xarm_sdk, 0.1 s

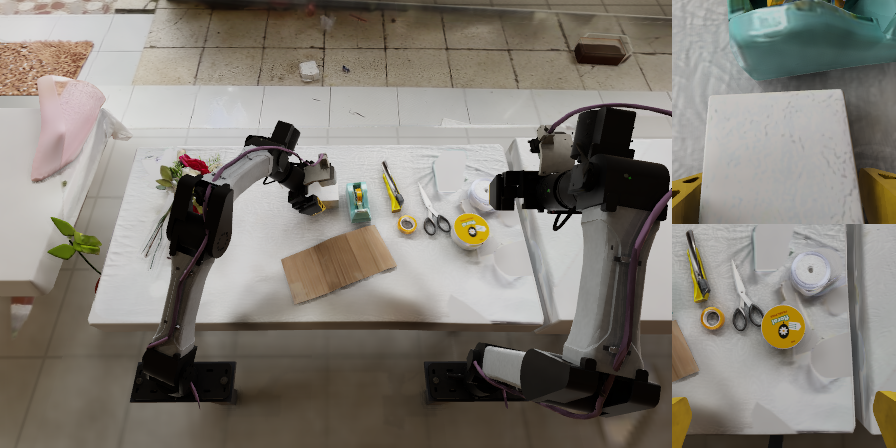R 275 -350 316, 49 1 -87, 0 -100 -1, 94. L 457 27 19, -1 -64 -76, -100 -2 4, 72. Camera -98 -8 911, 47 -1 -88, 0 -100 0
right.set_servo_cartesian([274.7, -350.4, 315.7, -179.4, -29.2, -0.6])
right.set_gripper_position(850)
left.set_servo_cartesian([457.0, 26.6, 19.4, 177.2, -40.1, -87.0])
left.set_gripper_position(648)

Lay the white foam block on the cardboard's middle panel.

left.set_servo_cartesian([460.6, 29.8, 19.7, 177.8, -39.3, -86.4])
left.set_gripper_position(567)
